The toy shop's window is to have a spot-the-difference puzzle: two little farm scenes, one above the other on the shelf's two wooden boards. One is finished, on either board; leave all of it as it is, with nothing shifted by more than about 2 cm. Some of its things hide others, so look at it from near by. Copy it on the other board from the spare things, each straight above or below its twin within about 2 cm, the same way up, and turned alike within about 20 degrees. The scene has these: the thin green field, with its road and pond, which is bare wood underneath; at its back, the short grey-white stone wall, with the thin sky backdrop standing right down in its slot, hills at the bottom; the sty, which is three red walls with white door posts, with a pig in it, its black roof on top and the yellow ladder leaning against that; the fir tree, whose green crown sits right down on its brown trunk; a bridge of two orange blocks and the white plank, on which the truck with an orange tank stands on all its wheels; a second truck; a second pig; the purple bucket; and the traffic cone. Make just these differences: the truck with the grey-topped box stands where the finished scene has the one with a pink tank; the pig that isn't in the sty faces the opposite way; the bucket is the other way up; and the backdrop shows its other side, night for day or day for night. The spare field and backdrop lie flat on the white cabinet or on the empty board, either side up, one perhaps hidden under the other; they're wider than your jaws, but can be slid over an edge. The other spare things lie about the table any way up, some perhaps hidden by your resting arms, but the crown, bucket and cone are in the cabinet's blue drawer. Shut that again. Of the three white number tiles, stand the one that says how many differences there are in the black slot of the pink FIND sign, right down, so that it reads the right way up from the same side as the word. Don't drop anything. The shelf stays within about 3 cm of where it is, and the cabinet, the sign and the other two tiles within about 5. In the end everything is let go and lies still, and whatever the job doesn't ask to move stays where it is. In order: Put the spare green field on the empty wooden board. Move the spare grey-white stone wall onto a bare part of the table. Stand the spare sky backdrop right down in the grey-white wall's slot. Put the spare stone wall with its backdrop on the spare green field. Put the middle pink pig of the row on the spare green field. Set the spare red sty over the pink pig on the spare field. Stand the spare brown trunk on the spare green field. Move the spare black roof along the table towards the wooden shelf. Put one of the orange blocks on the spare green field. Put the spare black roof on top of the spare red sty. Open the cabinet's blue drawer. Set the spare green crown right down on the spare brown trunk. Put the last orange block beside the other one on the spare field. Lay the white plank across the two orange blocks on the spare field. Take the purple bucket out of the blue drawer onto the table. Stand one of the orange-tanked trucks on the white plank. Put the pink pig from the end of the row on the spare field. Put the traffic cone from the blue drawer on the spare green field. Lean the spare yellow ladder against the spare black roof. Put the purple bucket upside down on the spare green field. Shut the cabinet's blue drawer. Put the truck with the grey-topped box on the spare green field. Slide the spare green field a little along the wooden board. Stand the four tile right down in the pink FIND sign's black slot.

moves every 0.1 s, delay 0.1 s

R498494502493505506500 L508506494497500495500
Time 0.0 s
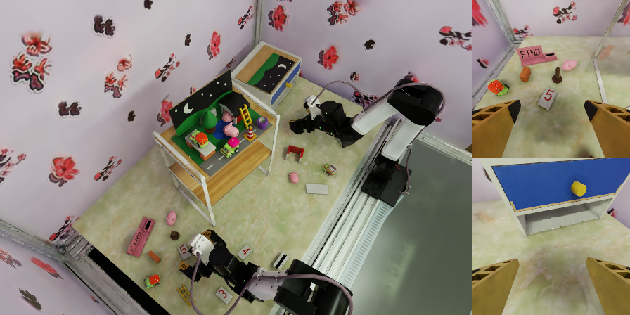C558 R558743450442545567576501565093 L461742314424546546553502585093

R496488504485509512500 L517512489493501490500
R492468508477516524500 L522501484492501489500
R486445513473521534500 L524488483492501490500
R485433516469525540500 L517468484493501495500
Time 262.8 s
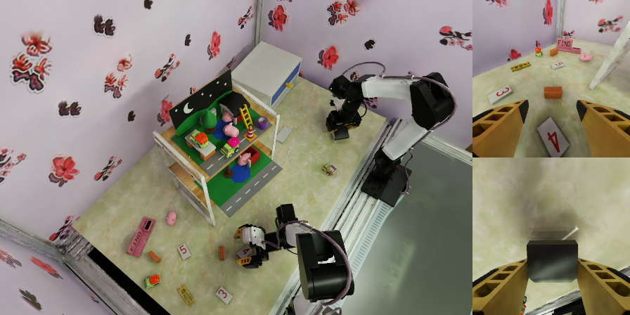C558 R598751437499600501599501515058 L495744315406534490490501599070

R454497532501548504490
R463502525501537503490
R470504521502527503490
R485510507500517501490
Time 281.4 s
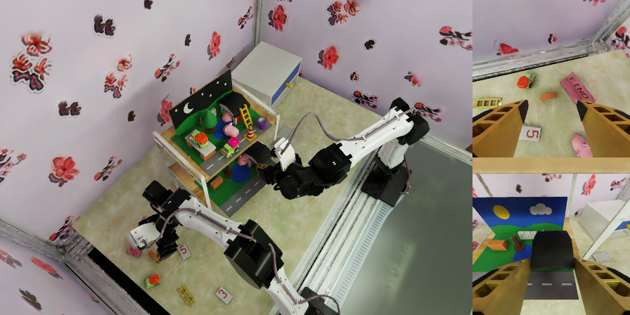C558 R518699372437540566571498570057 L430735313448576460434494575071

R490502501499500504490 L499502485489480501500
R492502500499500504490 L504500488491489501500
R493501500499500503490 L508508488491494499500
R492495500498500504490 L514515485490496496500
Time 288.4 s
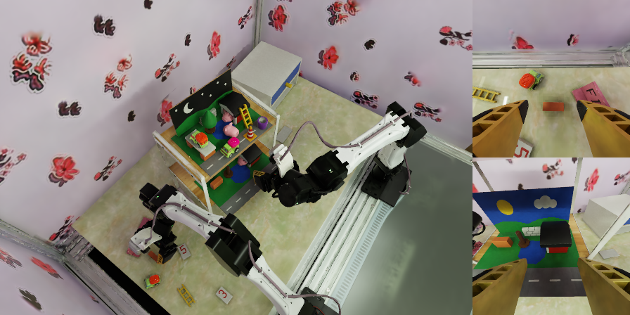C558 R518702367434539564571504570069 L429743309458571443420500560071

R529421507489500522500
R525409523489500520500
R524406533490500518500
R523407538492499515500
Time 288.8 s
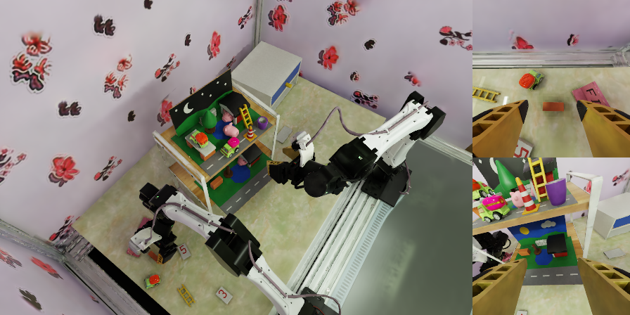C558 R525682367427532560568526569069 L429743309458571443420500560071

R525413539494497513500
R528419539496495510500
R531427542499493507494
R532431546501491506494
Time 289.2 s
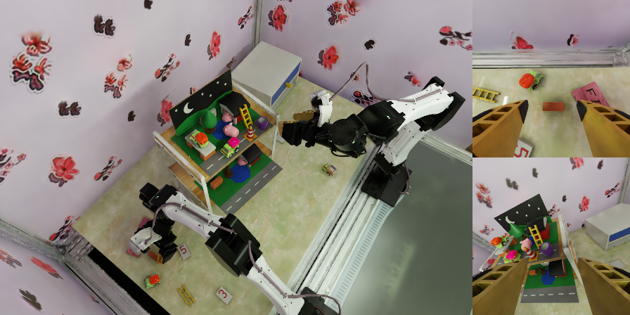C558 R530658380423526559564539566068 L429743309458571443420500560071

R531451551506489499493
R528466552510488495500
R525481552514487491494
R521492550516486488500
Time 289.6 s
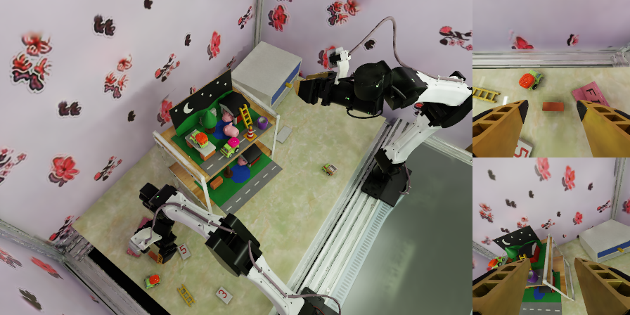C558 R539644401423523559563536568059 L429743309458571443420500560071

R516508549516485485495
R512516547515485485500
R510527542512484484495
R508531538510484485500
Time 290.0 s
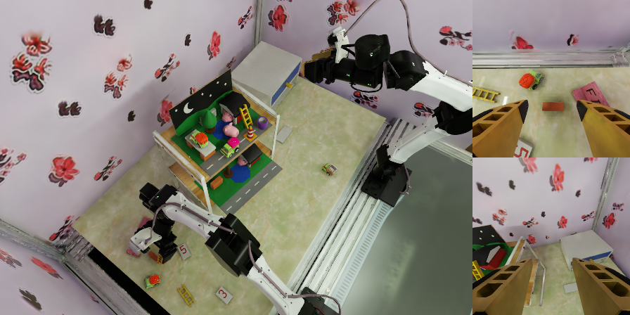C558 R547651424428531562568514572053 L429743309458571443420500560071

R504539535507484486494
R501546534504484487500
R504546531502484490494
R505544531501485493500
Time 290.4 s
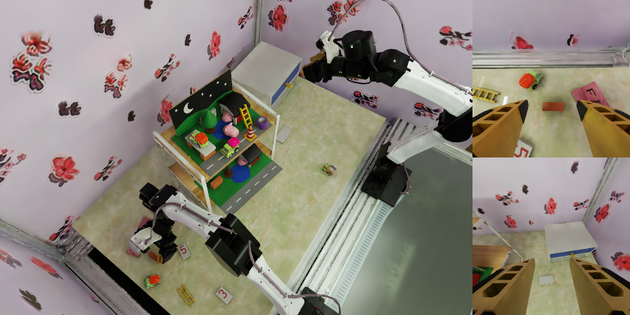C558 R552671442434547559566498575046 L429743309458571443420500560071

R507544530500485495500
R508544529500485497500
R510543530500485500500
R510542531500486502500
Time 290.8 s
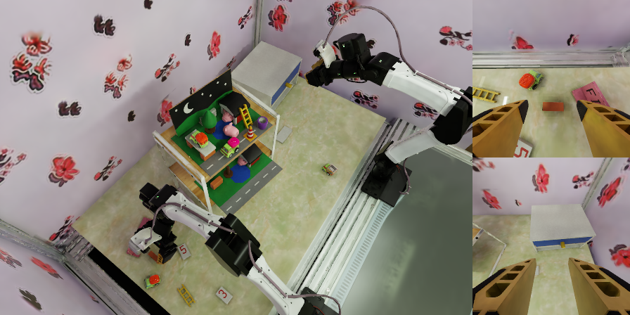C558 R560692455439559553562495578044 L429743309458571443420500560071

R503541533501488505500
R497542535503490506500
R481544531503492507500
R470544528502494506500
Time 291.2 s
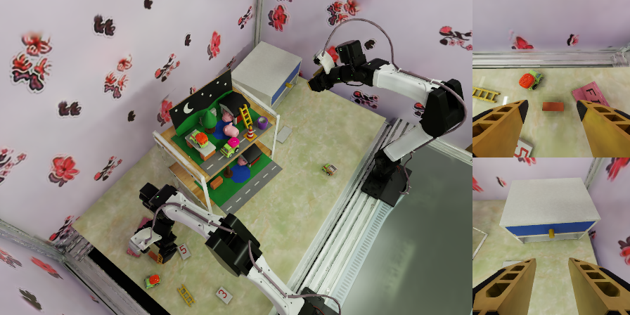C558 R566713467440565546560499580044 L429743309458571443420500560071

R467532516501494506500
R472520506501494505500
R476496503504494507500
R477482506507494508500
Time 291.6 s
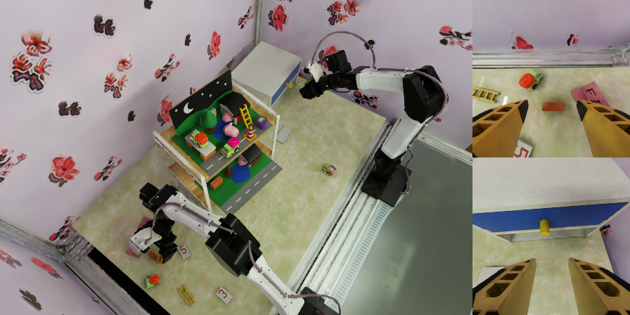C558 R562729473441568543559501581044 L429743309458571443420500560071

R481480506506495508500
R483480504505495507500
R484480502504495507500
R484480501504495507500
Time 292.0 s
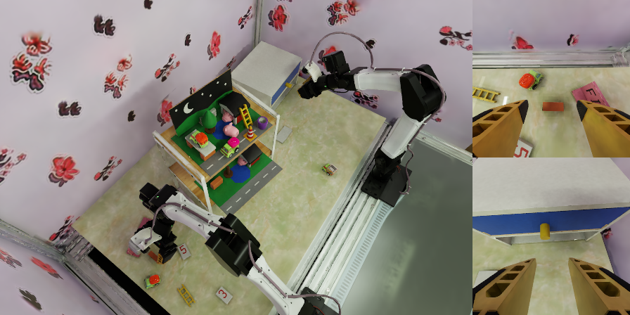C558 R561730474440567544559500581044 L429743309458571443420500560071

R484480501504495507500
R485480502504495507500
R486482501504496506500
R490488500503497504500
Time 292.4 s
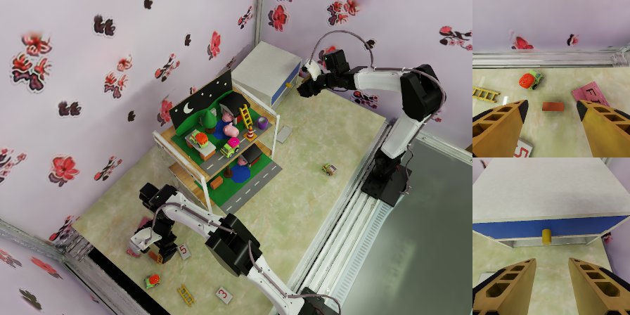C558 R559727475437564544557501582044 L429743309458571443420500560071

R494494498501498502500
R499498499
hold
hold
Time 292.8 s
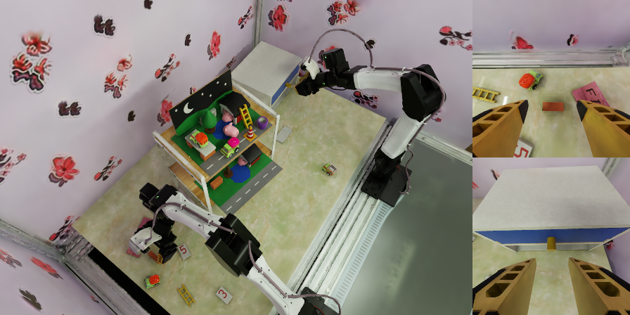C558 R557725474434562543555501584044 L429743309458571443420500560071

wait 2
R498501504501501500500
R494502507
R487508511
R482515513501501500500
R482520512
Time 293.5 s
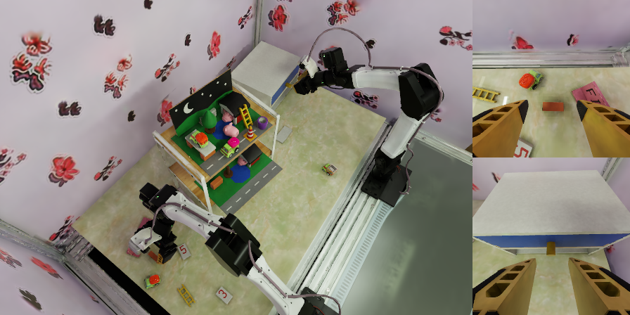C558 R554725476433560543554500584044 L429743309458571443420500560071

R485520511
R491514511500502499500
R494509510
R497505507
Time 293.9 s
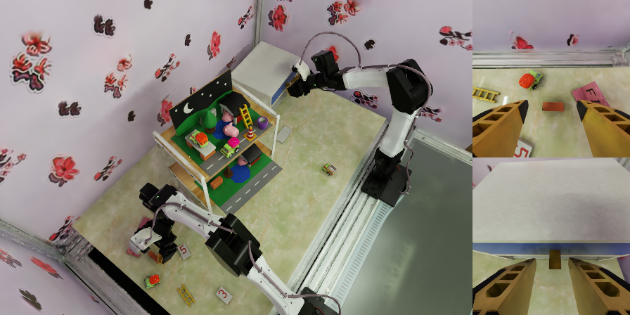C558 R549731478432561541553501585044 L429743309458571443420500560071

R499505505
R501506503500503499500
R501506503500503498500
R501506503500503498500
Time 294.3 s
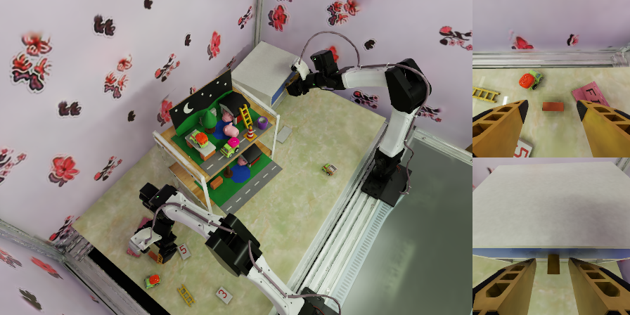C558 R549730479432560542553501585044 L429743309458571443420500560071

R501507502499503498500
R502506502
R502504502
R501502502
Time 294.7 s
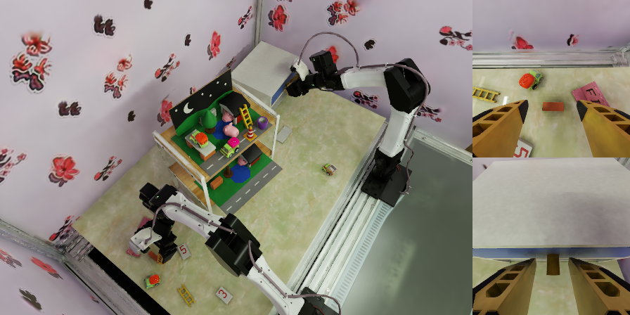C558 R549732479433561543554501584044 L429743309458571443420500560071

R501501501
hold
hold
hold
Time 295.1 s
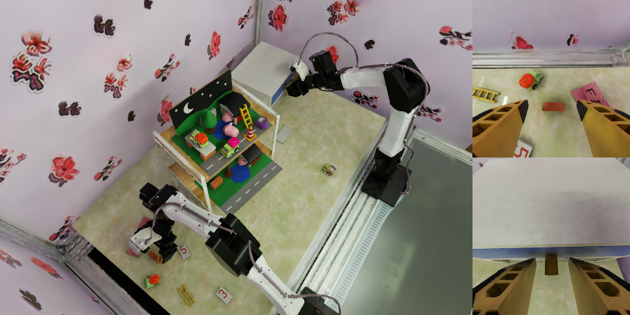C558 R549732480434562543555501583044 L429743309458571443420500560071

R500499500500499500465
R500499500500499500465
R500500500500499500482
R500500500501500500494
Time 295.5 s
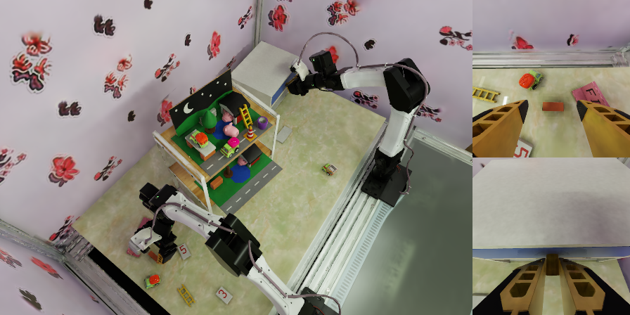C558 R549732479434562543555501584016 L429743309458571443420500560071

R501500500501500500493
R501500501501500500493
R509501495
R517503490500499499490
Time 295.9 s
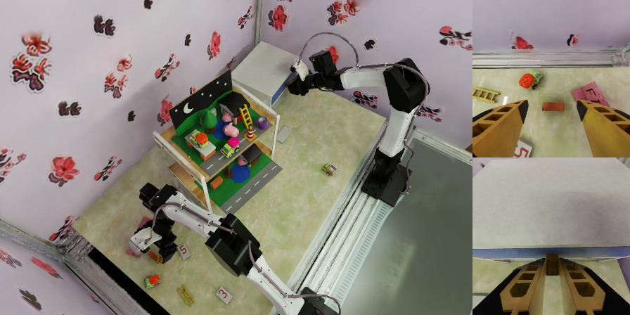C558 R549732479434562543555501584016 L429743309458571443420500560071

R525504484
R531504478
R538509471496498497490
R541514466494498496490
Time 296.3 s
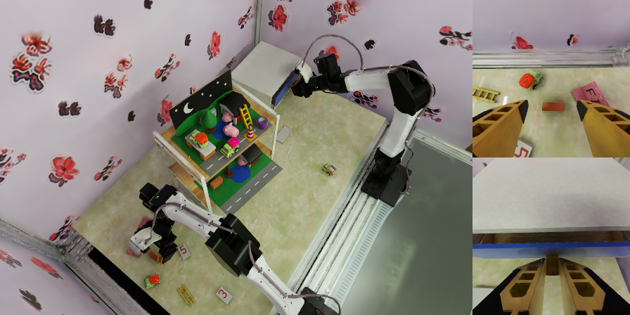C558 R553732476433561543555500584016 L429743309458571443420500560071

R541515465494498496490
R541515465494497496490
R539515466494497496490
R539515465493497496490
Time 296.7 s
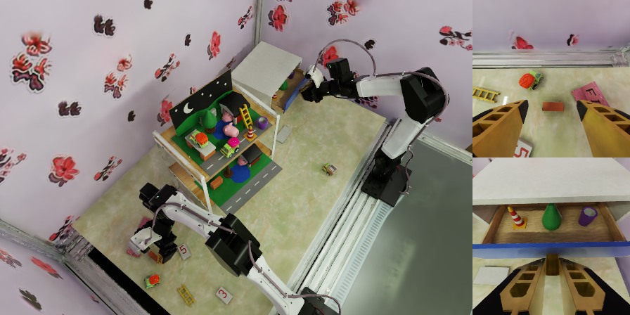C558 R563732470433561543555500584016 L429743309458571443420500560071

R538516464493497496490
R539516463493497496490
R537516465493498496490
R536515466494498497490
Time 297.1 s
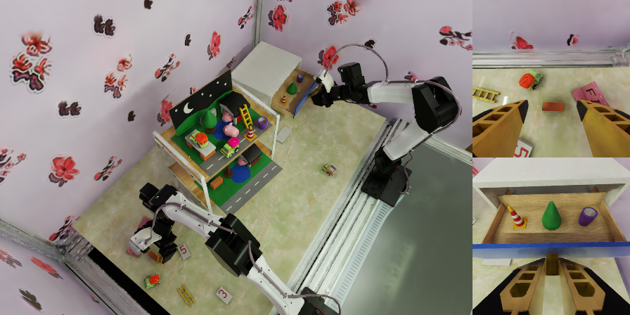C558 R572732464433561543555500584016 L429743309458571443420500560071

R529513473495499497490
R523511479495499498490
R512506490497500498490
R506501497499500499490
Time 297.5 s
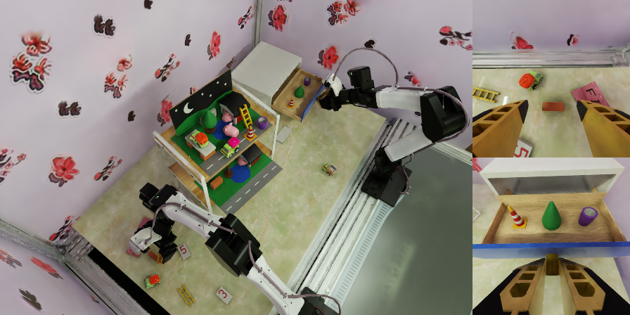C558 R578732460433561543555500584016 L429743309458571443420500560071

R506501497
R506501497
R506501497
R506501497
R506501497
R506501497
R506501497
R504501498
R503501498
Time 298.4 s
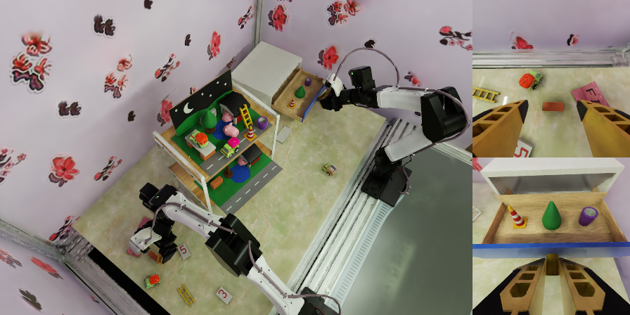C558 R579732460433561543554501584016 L429743309458571443420500560071

R502501499
hold
hold
hold
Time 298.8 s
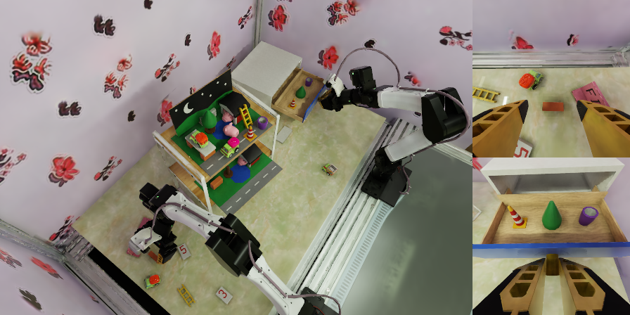C558 R579732460434562542554501584016 L429743309458571443420500560071

hold
R500501500500501500526
R500501500500501500526
R500500500500500500519
R497500498
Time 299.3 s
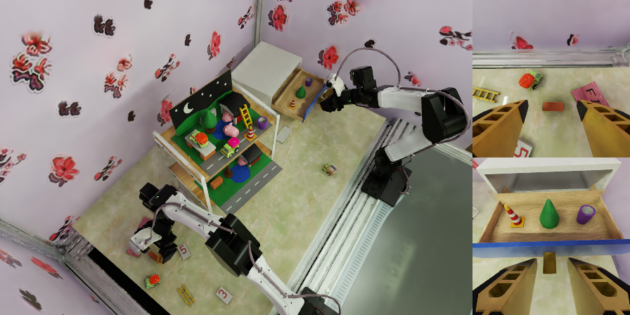C558 R580732460435562543556500583040 L429743309458571443420500560071

R497500498
R497499498
R497499498
R497499498
R498490501501499501500
R499480503502499501500
R503473500
R505467497501498501500
R508463496
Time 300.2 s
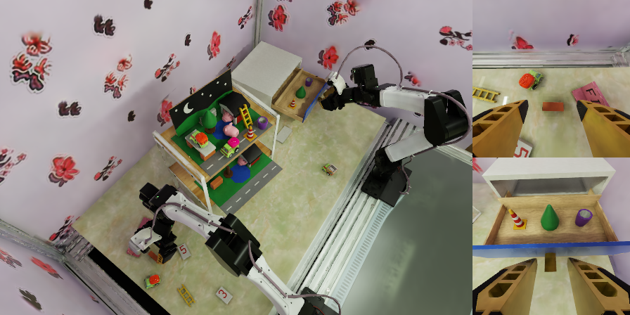C558 R581728460435562544556500583041 L429743309458571443420500560071

R509462495498499500500
R500463504496502497500
R491464513493504494500
R474476526491505491508
